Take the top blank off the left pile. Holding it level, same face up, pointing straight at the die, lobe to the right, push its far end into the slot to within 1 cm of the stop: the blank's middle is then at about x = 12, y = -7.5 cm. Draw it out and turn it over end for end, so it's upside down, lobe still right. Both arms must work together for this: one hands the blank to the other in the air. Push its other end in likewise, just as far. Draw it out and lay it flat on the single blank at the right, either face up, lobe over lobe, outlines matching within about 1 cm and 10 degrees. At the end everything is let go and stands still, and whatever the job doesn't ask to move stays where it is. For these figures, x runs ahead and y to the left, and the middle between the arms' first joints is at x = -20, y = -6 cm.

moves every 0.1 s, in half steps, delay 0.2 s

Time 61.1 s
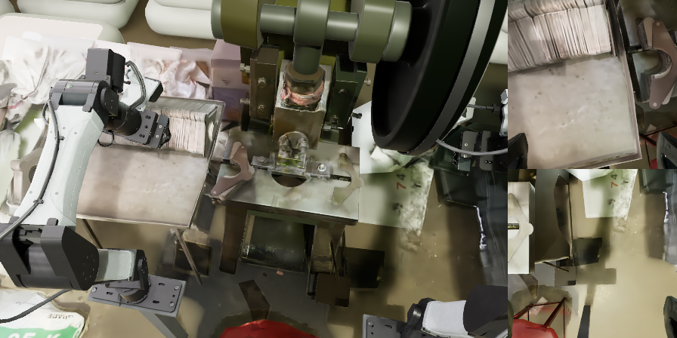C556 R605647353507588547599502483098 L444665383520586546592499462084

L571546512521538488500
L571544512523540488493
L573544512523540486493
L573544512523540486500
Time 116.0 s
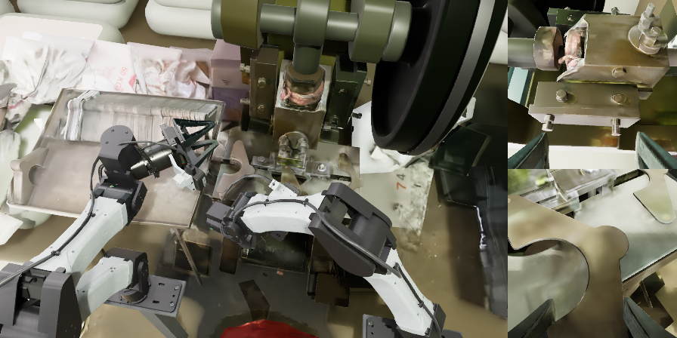C556 R519712363551554567578502438044 L478653375588496547505600499057

R554470483492504505490
R551486490490502501490
R553496491488500499490
R545494492490500499490
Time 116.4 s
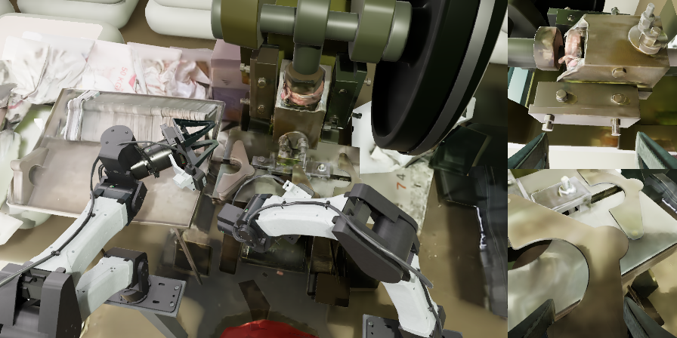C556 R527706361552554566578503437044 L478653375588496547505600499057

R535492491492498501490
R525494490492498503490
R523496492492498501490
R525498494492500501490
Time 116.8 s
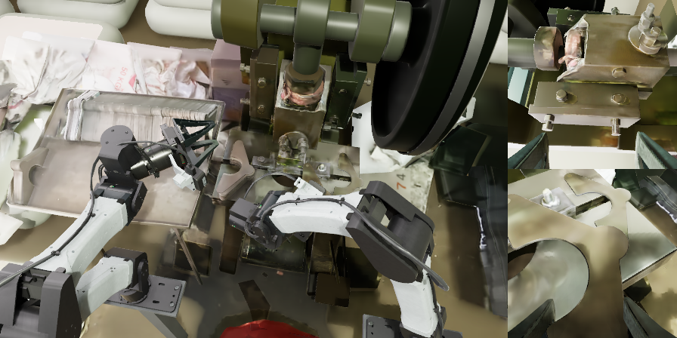C556 R532705361552555566577502437044 L478653375588496547505600499057

R527500494492500501490
R529498494492500501490
R523498492492498501490
R517498489494498501490
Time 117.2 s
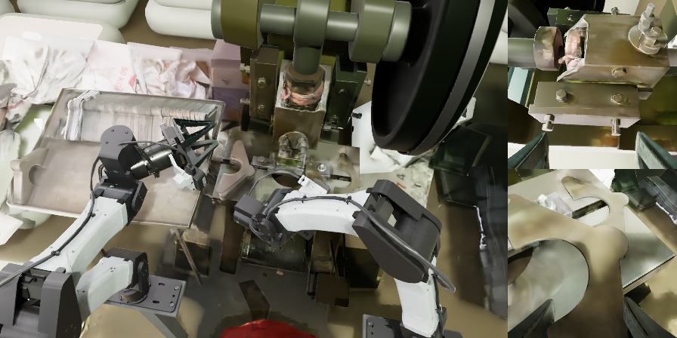C556 R535705363552555565577502436044 L478653375588496547505600499057

R513500487494498501490
R511500487494500501490
R511500487494500501490
R511498487494500501490
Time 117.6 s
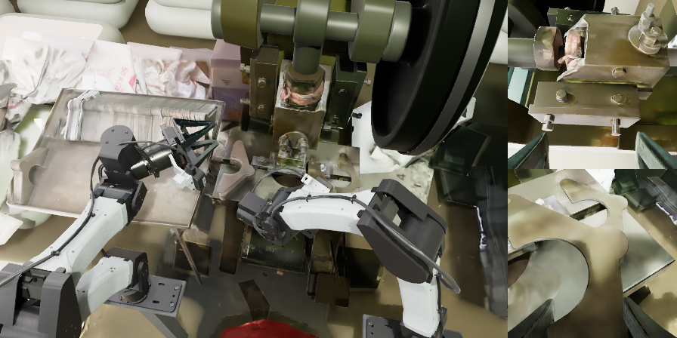C556 R535705363552555565578502437044 L478653375588496547505600499057

R511500487494500501490
R507502491494500501490
R505506492494500501490
R503508494494500499490
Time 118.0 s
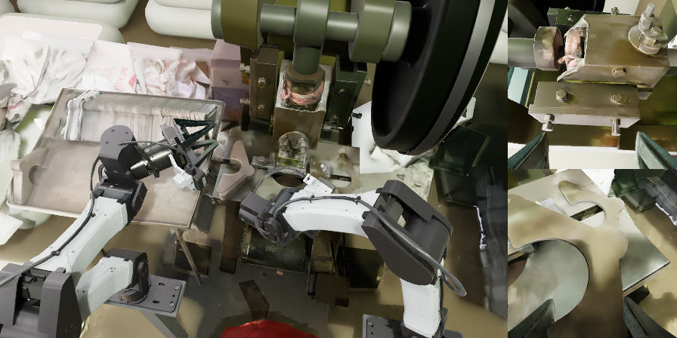C556 R536704362551556565578502437044 L478653375588496547505600499057

R502506496
hold
hold
hold
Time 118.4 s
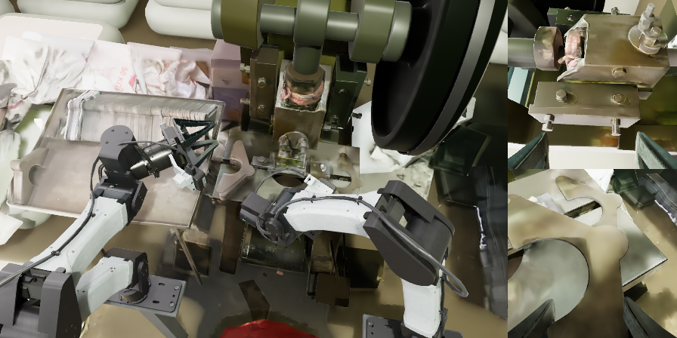C556 R537704362551557564578501437044 L478653375588496547505600499057

hold
R516500501500502500490
R532500505500504500490
R557498511500508500490
R571496518502510502490
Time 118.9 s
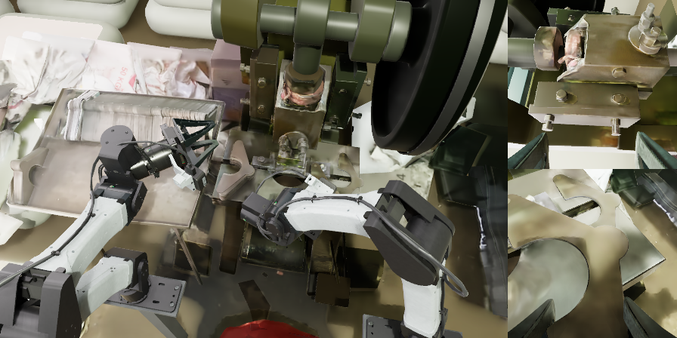C556 R539705361553557563577499436044 L478653375588496547505600499057

R565496520504508502490
R557506533506506505490
R548516546506504505490
R530514545508502505490
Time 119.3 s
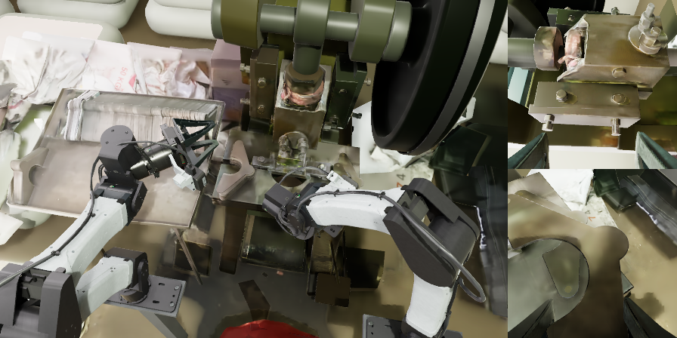C556 R553705363558558558572497431044 L478653375588496547505600499057

R511522559508500505490
R494526568508496505490
R488532573508496505490
R487528559506496503490
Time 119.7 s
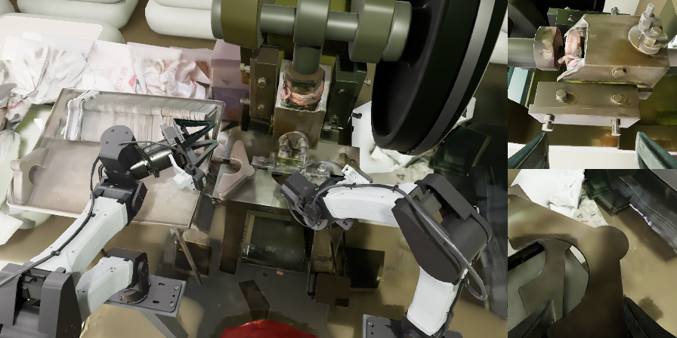C556 R559707369559558557570497429044 L478653375588496547505600499057

R481524555508496505490
R478520550508496505490
R478522548508498505490
R482524545508498505490
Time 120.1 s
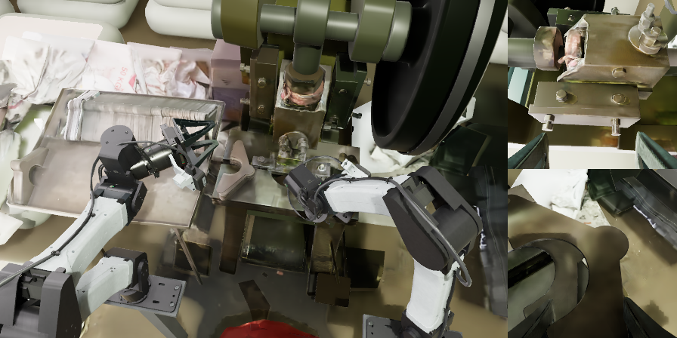C556 R560711375559557557571496430044 L478653375588496547505600499057

R485520539508498505490
R485520535508498505490
R483522531507498507490
R483522529507500507490
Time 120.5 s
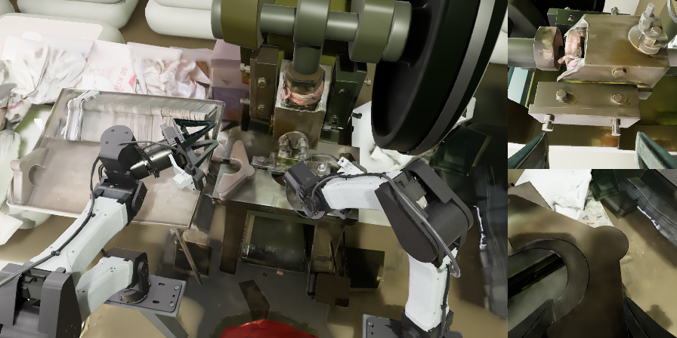C556 R560714378559557557571496430044 L478653375588496547505600499057

R484518527507500507490
R484518523506500505490
R484516521506500505490
R484512521508500505490
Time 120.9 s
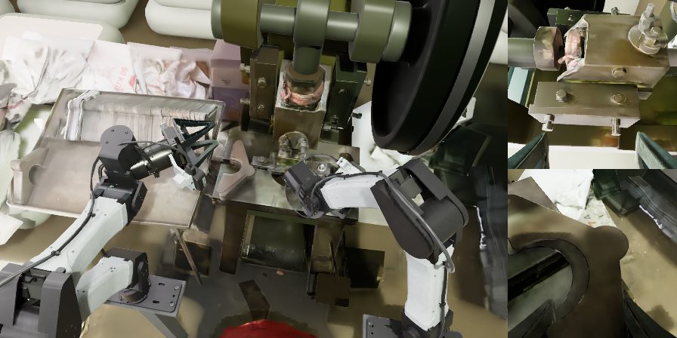C556 R560716379559557557571496430044 L478653375588496547505600499057

R486510519508500505490
R486508519508500505490
R486510517506500505490
R486510517506500505490
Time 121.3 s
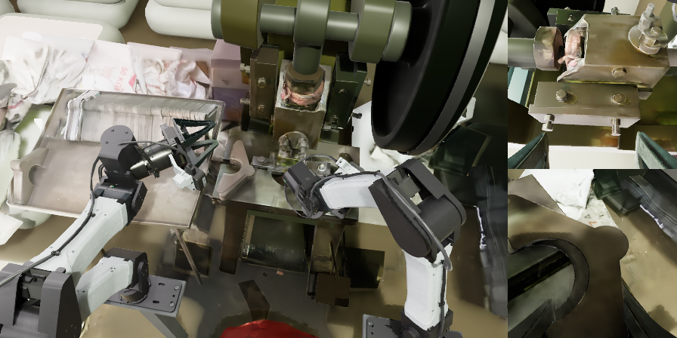C556 R560717380559557557571496430044 L478653375588496547505600499057

R489508515506500505490
R491502511
R493498507
R496500504
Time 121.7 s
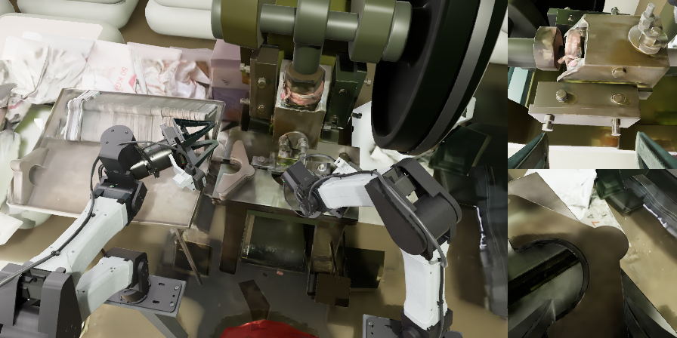C556 R559718381558557558571499430044 L478653375588496547505600499057

hold
hold
hold
hold
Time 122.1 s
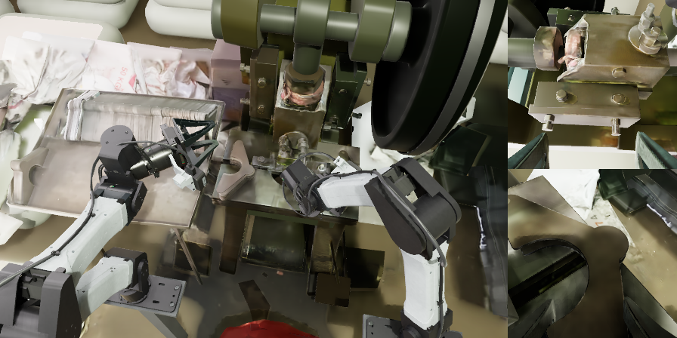C556 R558718382558557559571500430044 L478653375588496547505600499057

hold
R502500498498500498514
R502500498498500498505
hold
hold
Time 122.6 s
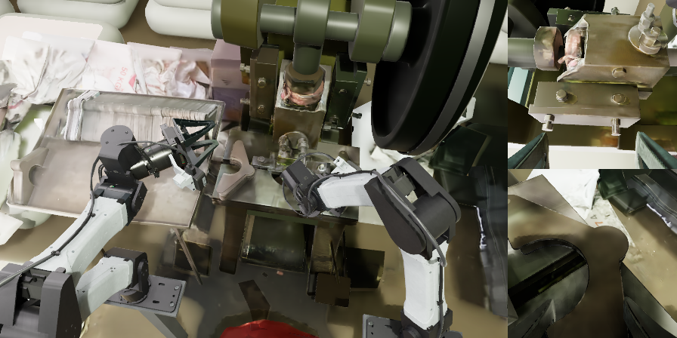C556 R558718382558557559571500430052 L478653375588496547505600499057

hold
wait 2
R502500498500500500509
R502500498500500500509
R502500498500500500506
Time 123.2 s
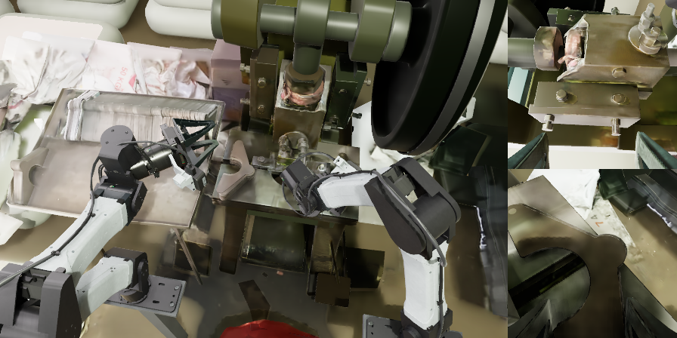C556 R558718382557557559571500430052 L478653375588496547505600499057

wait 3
R502498498
R502492500
R497480494
R491468489
R476448476
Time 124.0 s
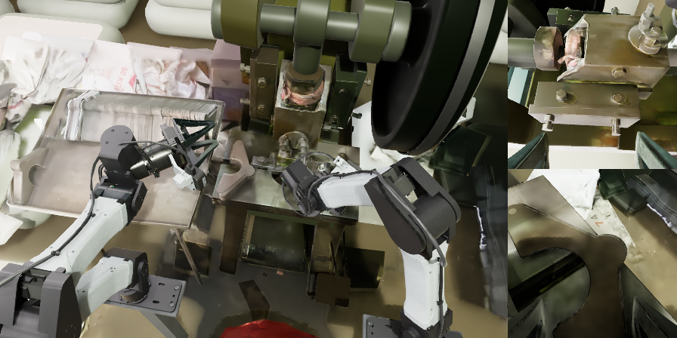C556 R558718382558557559571500430058 L478653375588496547505600499057

R461426466
R447410459506500505505
R450406451506502503505
R470422455
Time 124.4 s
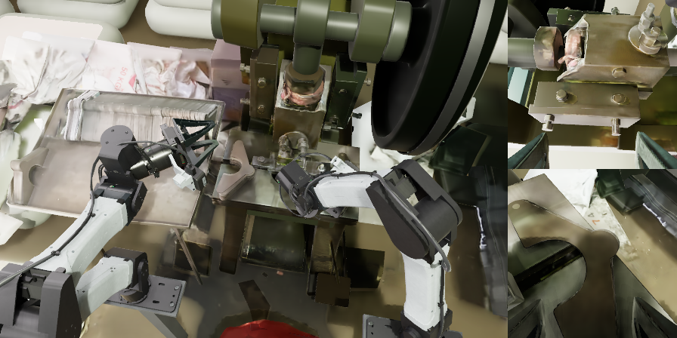C556 R553712378557558559573499431060 L478653375588496547505600499057

R485438461502506498500
R502458472500506496500
R507468485
R505472492
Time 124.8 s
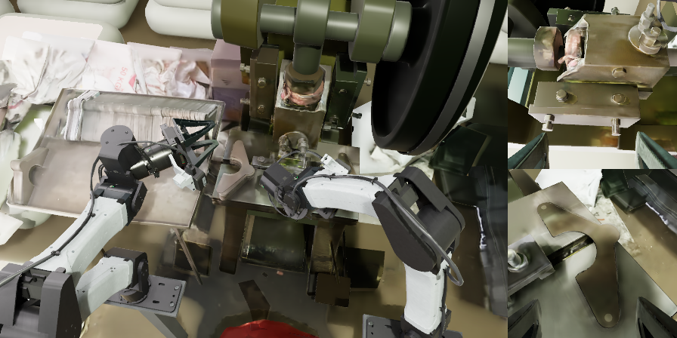C556 R548704373557558558572499431062 L478653375588496547505600499057

R500472496
R498472498506500503500
R498472500508500503500
R496476500506500503500
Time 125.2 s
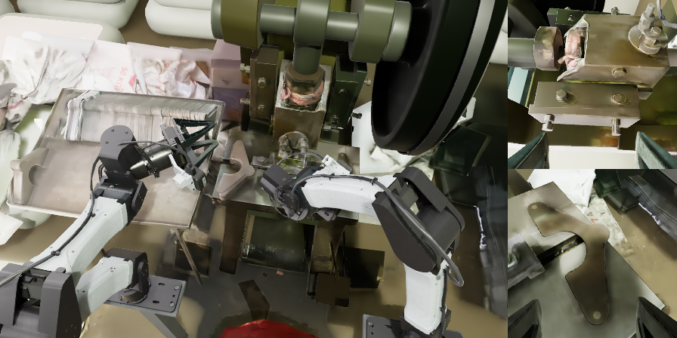C556 R549704372559558557571497430062 L478653375588496547505600499057

R496484500
R498494500
hold
hold
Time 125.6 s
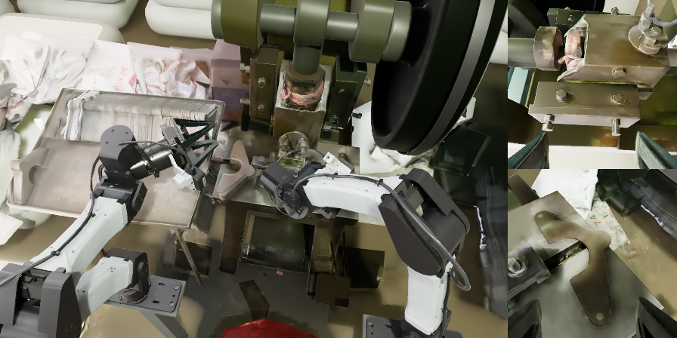C556 R548701372558557558571500430062 L478653375588496547505600499057

hold
hold
hold
hold
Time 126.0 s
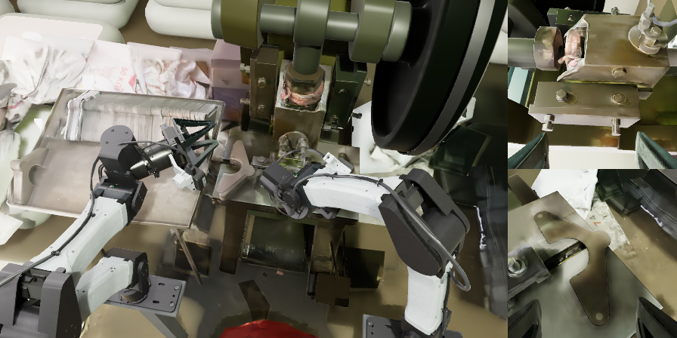C556 R548701372558557558571500430062 L478653375588496547505600499057

hold
hold
hold
hold
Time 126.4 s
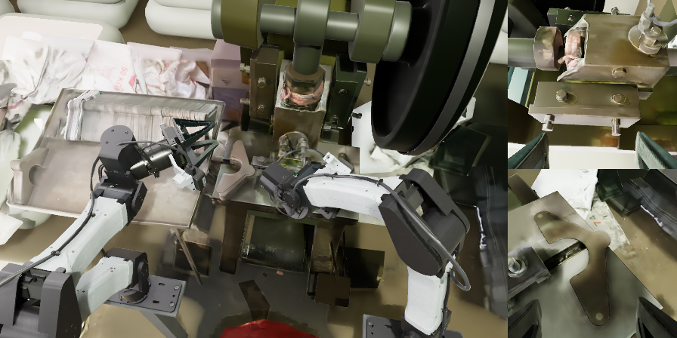C556 R548701372558557558571500430062 L478653375588496547505600499057

hold
hold
hold
hold
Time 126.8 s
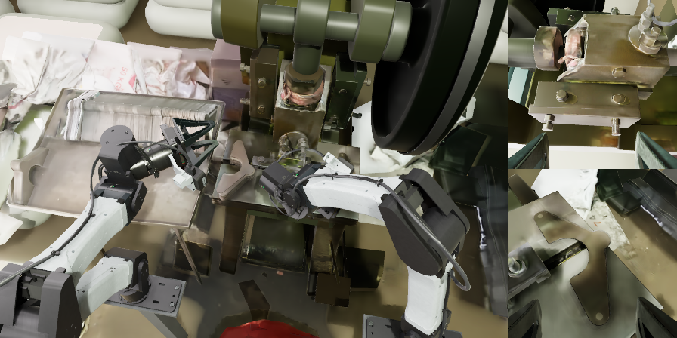C556 R548701372558557558571500430062 L478653375588496547505600499057

done
